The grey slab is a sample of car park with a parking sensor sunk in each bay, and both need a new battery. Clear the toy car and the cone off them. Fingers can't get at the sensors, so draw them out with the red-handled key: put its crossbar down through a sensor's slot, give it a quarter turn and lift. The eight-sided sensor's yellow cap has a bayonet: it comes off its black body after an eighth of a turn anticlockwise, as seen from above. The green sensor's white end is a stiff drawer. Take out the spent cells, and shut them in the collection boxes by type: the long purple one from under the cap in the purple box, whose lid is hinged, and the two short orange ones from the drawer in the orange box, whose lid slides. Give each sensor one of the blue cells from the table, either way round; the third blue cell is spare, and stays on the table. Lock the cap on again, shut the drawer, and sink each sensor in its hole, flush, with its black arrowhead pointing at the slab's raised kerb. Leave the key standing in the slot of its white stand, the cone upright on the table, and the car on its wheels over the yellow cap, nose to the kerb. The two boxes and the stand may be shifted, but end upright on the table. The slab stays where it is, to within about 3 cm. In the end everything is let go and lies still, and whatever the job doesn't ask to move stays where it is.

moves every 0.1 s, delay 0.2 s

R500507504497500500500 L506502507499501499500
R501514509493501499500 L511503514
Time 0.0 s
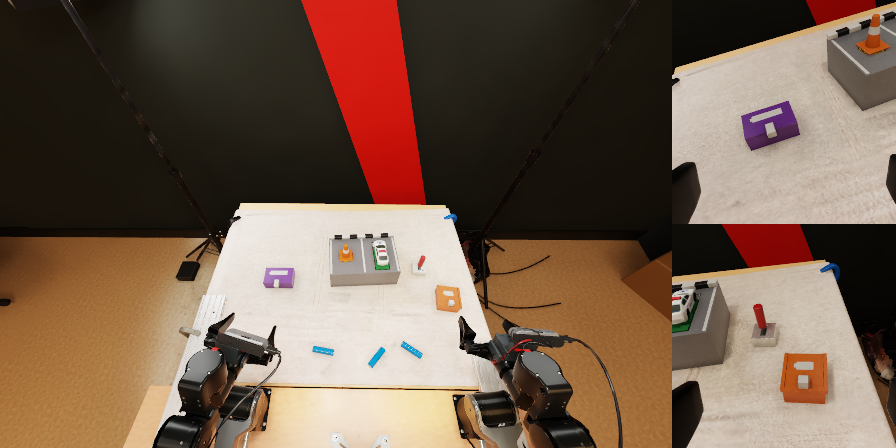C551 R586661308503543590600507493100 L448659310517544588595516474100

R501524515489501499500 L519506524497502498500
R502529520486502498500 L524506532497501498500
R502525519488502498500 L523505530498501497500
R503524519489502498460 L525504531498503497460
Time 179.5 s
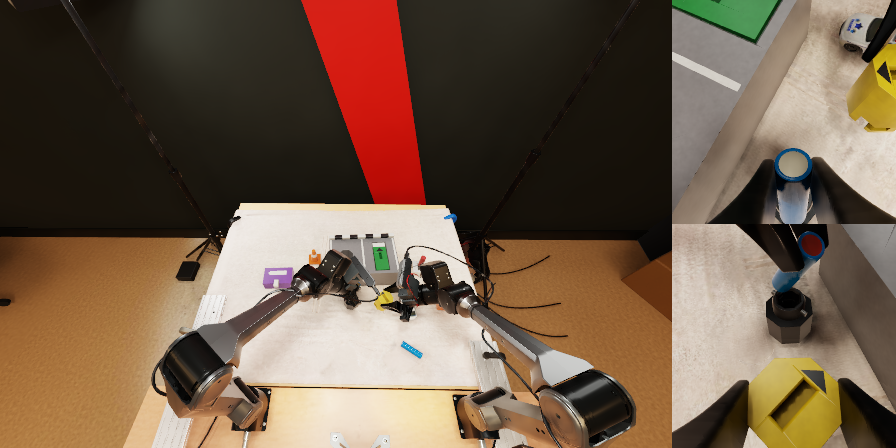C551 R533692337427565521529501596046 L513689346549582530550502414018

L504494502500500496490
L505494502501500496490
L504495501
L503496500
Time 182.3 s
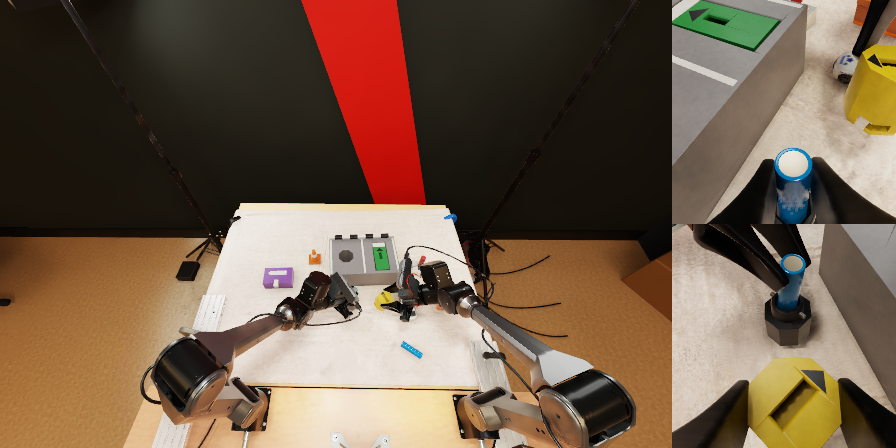C551 R533692337427565521529501596046 L511694344571556543551501414018

L497505500503499494490
L497506500502499495490
L497506500501500497490
L498505500
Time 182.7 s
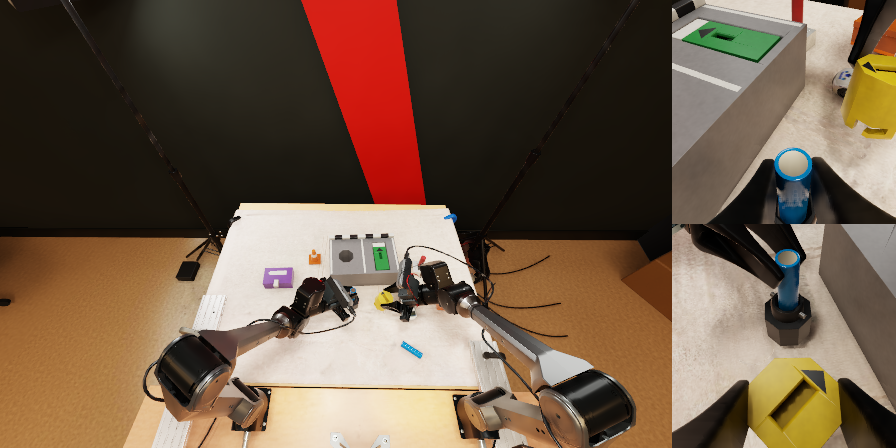C551 R533692337427565521529501596046 L510694344576546546551502414018

L499504501
L499505501
L499505501
L499505501
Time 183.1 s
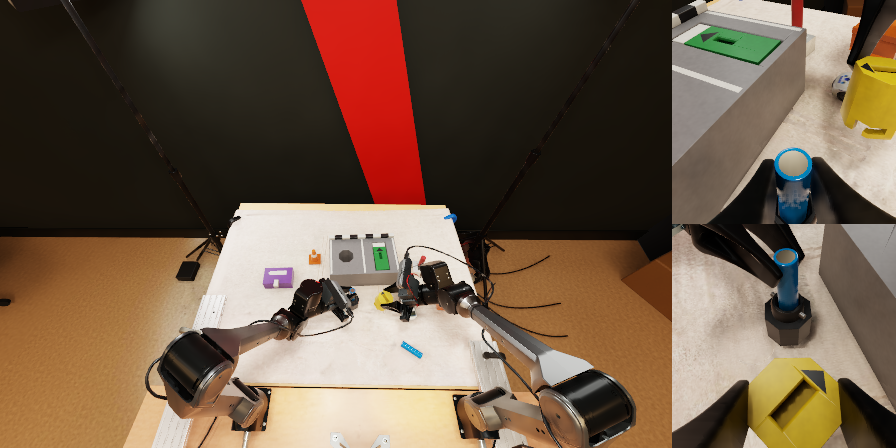C551 R533692337427565521529501596046 L510694344577544546551501414018

L499504500
L500503500
hold
hold
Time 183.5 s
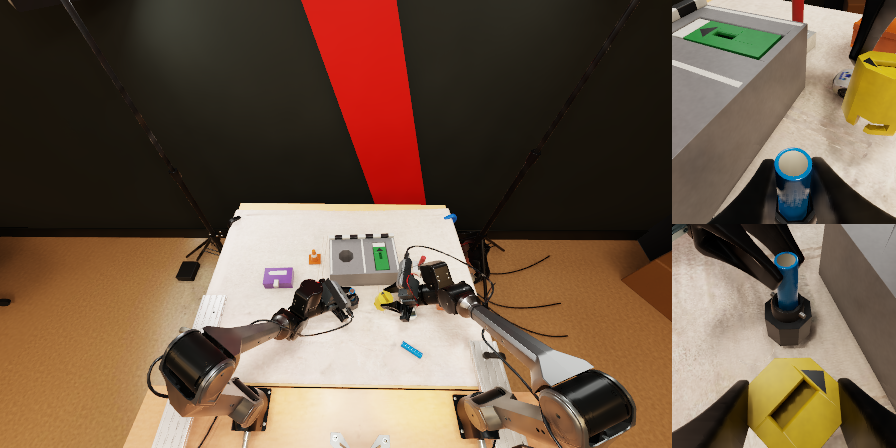C551 R533692337427565521529501596046 L510695344577544546551501414018

hold
hold
L500505500
L500511500
L500513500
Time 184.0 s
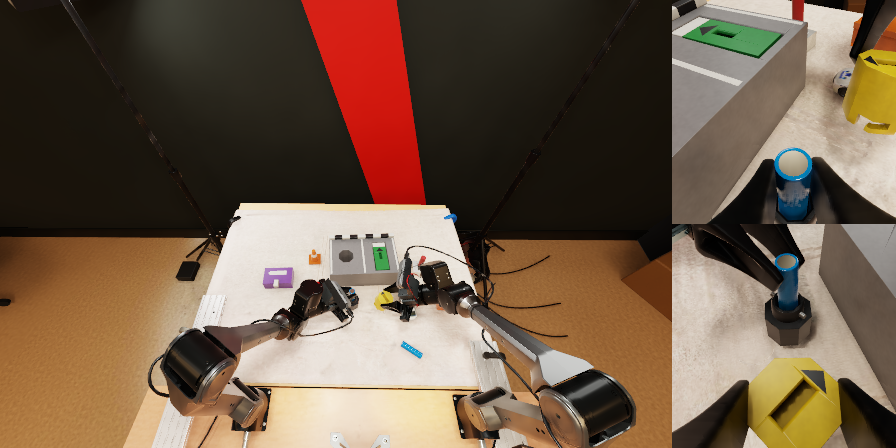C551 R533692337427565521529501596046 L510695344577545546551501414018

L501512499500501501490
L501508499
L501506499
L501503499
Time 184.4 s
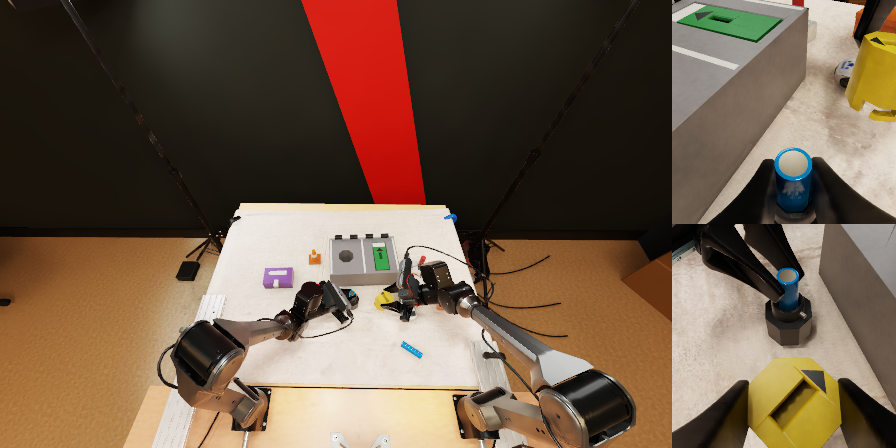C551 R533692337427565521529501596046 L510699344577545546551501414018

hold
L500501499501500501540
L500501499501500501540
L500501499500500501540
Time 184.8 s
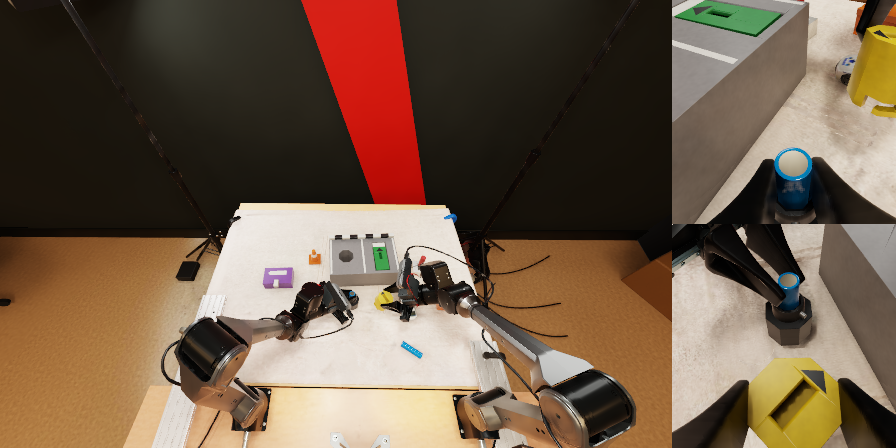C551 R533692337427565521529501596046 L510700344577545546551501414022

L499501499500500501524
L499501499500500501510
hold
hold
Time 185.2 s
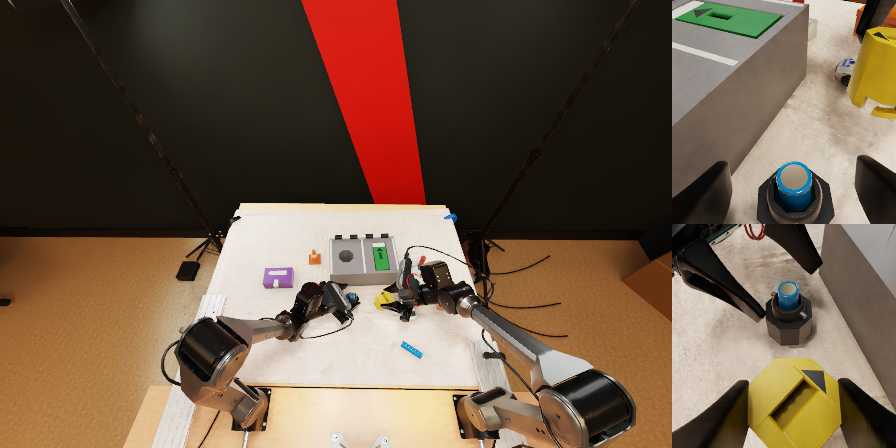C551 R533692337427565521529501596046 L510700344577545546551501414067

hold
hold
hold
hold
hold
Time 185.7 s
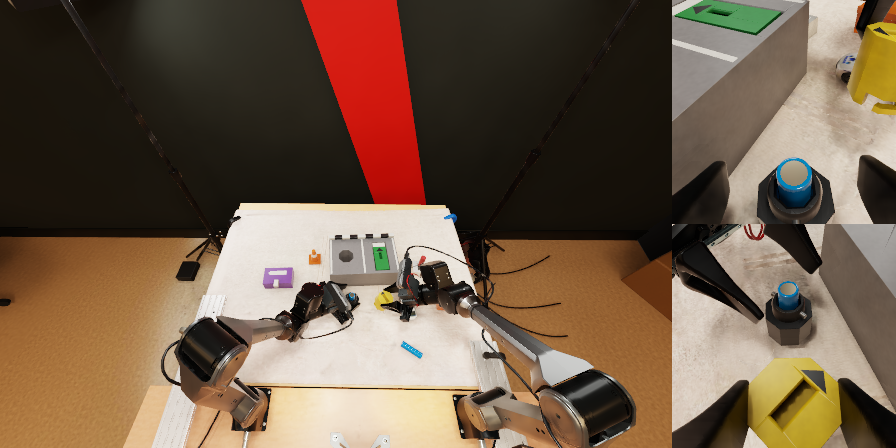C551 R533692337427565521529501596046 L510700344576545546551501414068

hold
L501509501501500498500
L502517501502500496500
L502516501501500496500
L502515501501500496500
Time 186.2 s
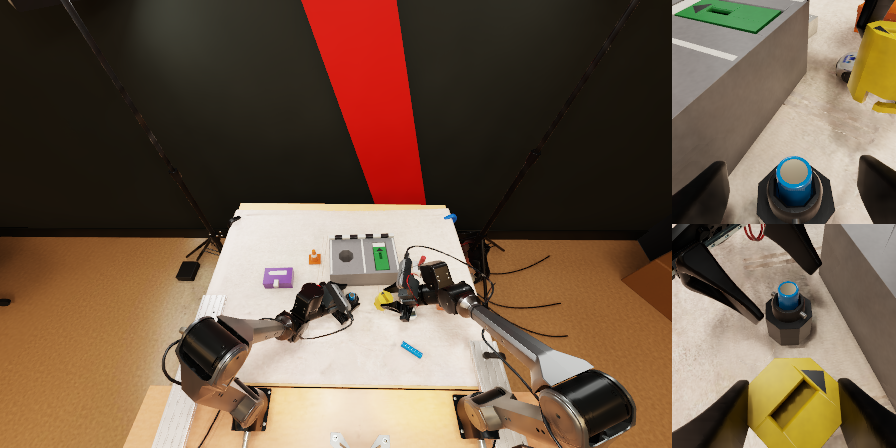C551 R533692337427565521529501596046 L510701344577545546551502414068

L502513501501501496500
L502513501501501496500
L502511500500501496500
L501507500500501496500
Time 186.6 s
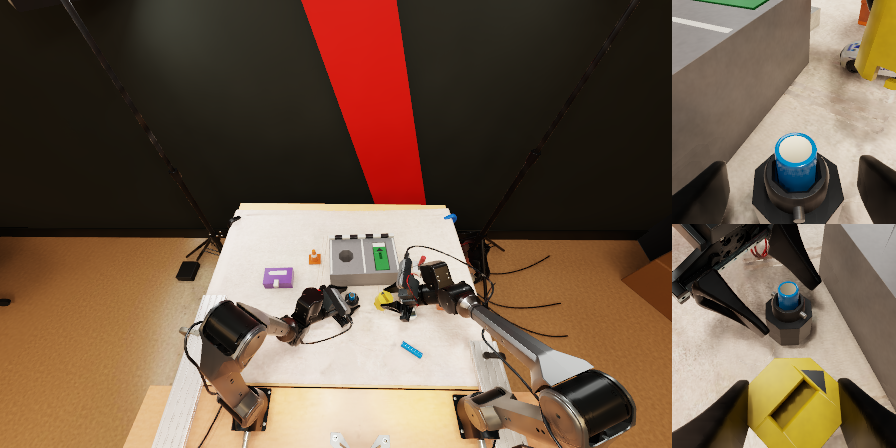C551 R533692337427565521529501596046 L510707345578542547551502414068

L501507500499500497500
L501508500499500497500
L500508500499500497500
L500508500500500497500
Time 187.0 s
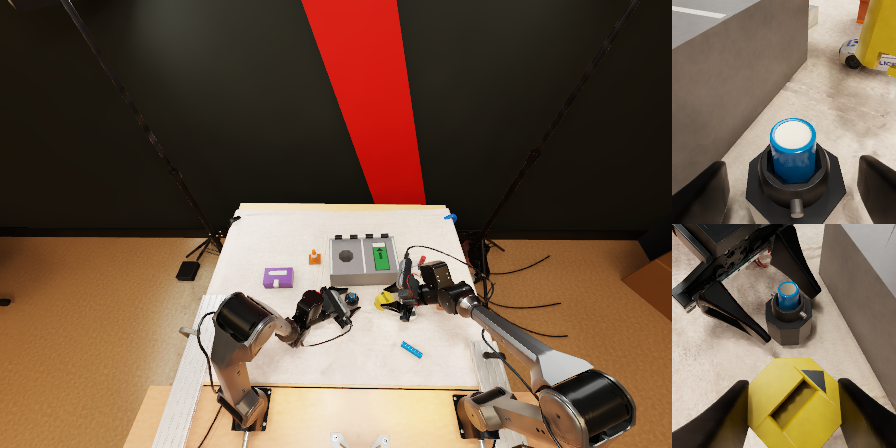C551 R533692337427565521529501596046 L511709345579540547551502414068

L500506500500501497500
L500505500
L500503500
hold
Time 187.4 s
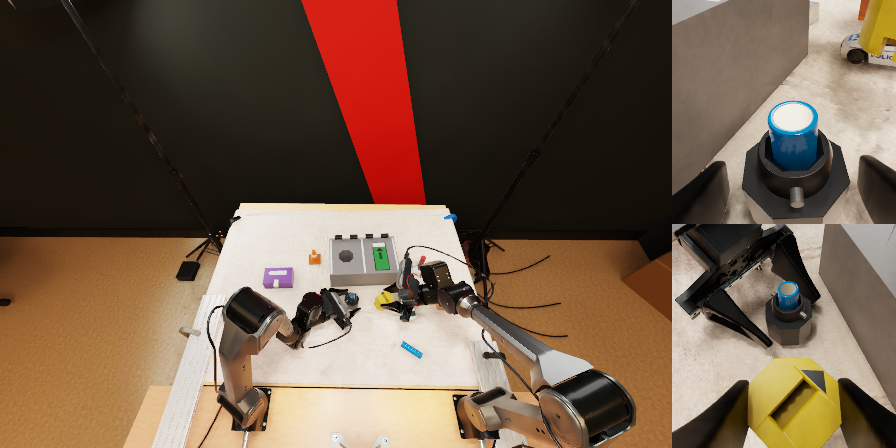C551 R533692337427565521529501596046 L511711345579538547551501414068

hold
hold
R498498500501495499490 L500501501499500498460
R496496500503491498490 L500500500499500499460
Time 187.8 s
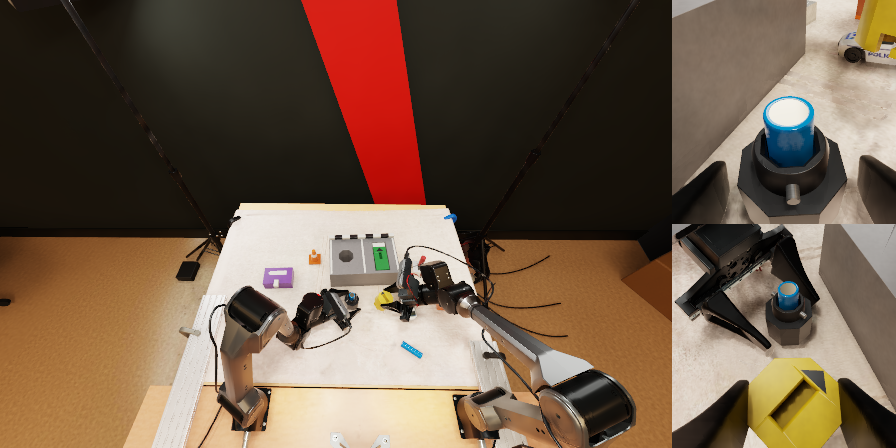C551 R533692337427565521529501596046 L511712344580538547550501414068

R493492500505484496490 L500499501500500499460
R491489500506480495490 L501499501500500499460
R489488500507477495490 L501499500500500500460
R489488498507477495490 L501499500500500500460
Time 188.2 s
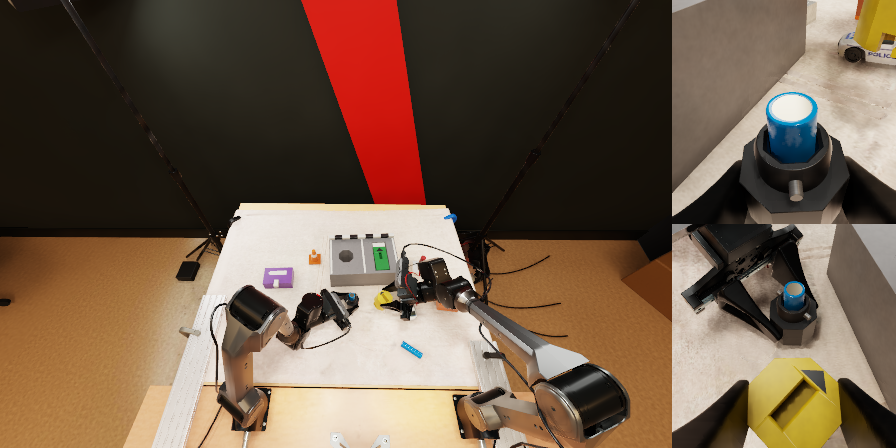C551 R532692338427567516519497598046 L511712344580538547550500414046

R489489498508477495490
R489489497508477495490
R488489498508477496490
R487489498508477496490
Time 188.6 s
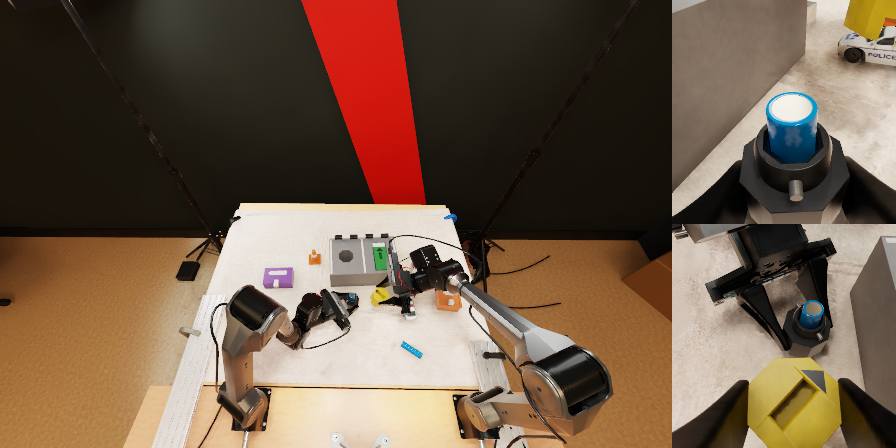C551 R530689338429570505498490600046 L511712344580537546550500414046

R485490499508477497490
R483491499508478497490
R480494500507482498490
R478497501506486498490
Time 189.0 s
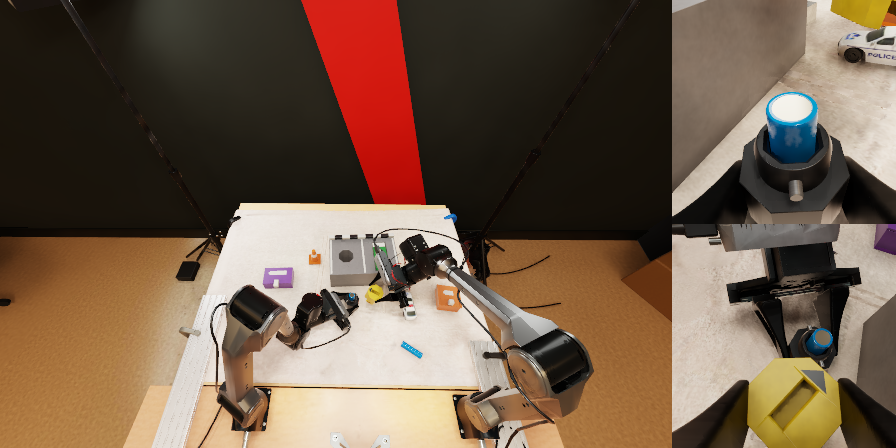C551 R525686339432573494473483595046 L511712344580537546550500414046

R482499501504491499490
R485500501502495499490
R487500502
R488500502
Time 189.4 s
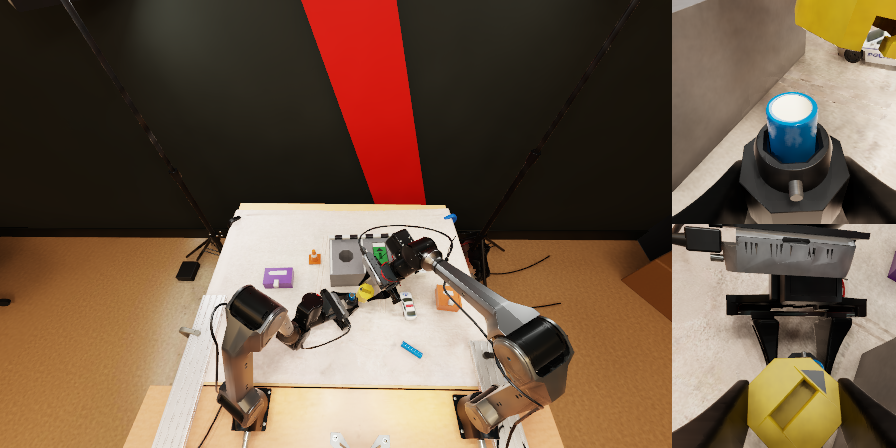C551 R518685339435575487457477587046 L511712344580538546550499414046

R489500503
R490499503
R490499504
R491498504
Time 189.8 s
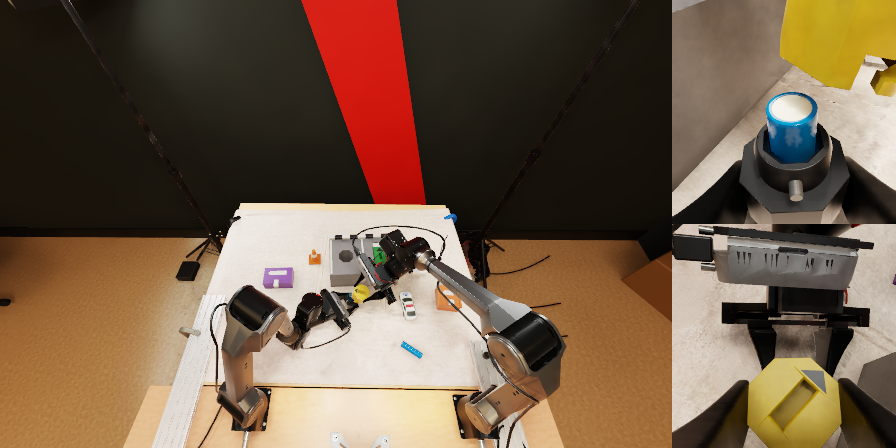C551 R515686339436575485455478586046 L511712344580538546550499414046

R492498504
R493498504
R495497503
R497497503
